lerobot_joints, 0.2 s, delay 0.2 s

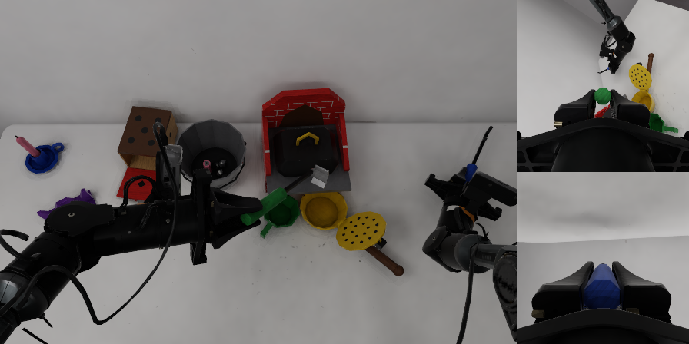R joints -5 129 -53 33 -54 -10, 485 -439 51, 79 -51 -34, 54 84 0, 19. L joints -14 93 -59 -92 56 -3, 325 10 277, 24 -93 -29, -53 13 -84, 19. Camera 143 -3 776, 44 0 -90, 0 -100 0
{"right_j1.pos": -4.6, "right_j2.pos": 128.7, "right_j3.pos": -53.3, "right_j4.pos": 32.7, "right_j5.pos": -54.2, "right_j6.pos": -9.6, "right_grip.pos": 19, "left_j1.pos": -13.9, "left_j2.pos": 93.0, "left_j3.pos": -58.7, "left_j4.pos": -91.8, "left_j5.pos": 56.4, "left_j6.pos": -2.9, "left_grip.pos": 19}

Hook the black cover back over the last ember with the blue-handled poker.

{"right_j1.pos": -4.4, "right_j2.pos": 127.7, "right_j3.pos": -52.8, "right_j4.pos": 33.8, "right_j5.pos": -53.3, "right_j6.pos": -10.7, "right_grip.pos": 0, "left_j1.pos": -13.9, "left_j2.pos": 93.0, "left_j3.pos": -58.7, "left_j4.pos": -91.8, "left_j5.pos": 56.4, "left_j6.pos": -2.9, "left_grip.pos": 0}
